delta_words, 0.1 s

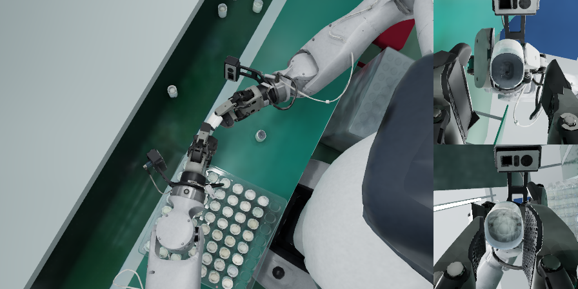R 5 796 216, -89 -10 -44, 3 96 -26, 26. L -25 784 171, 23 25 94, -3 -96 26, 46. Camera 1011, 0 98 18, 100 0 0

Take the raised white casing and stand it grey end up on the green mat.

R right 0 tipaway 0 close 26 L right 3 down 1 away 5 tipaway 0 open 1
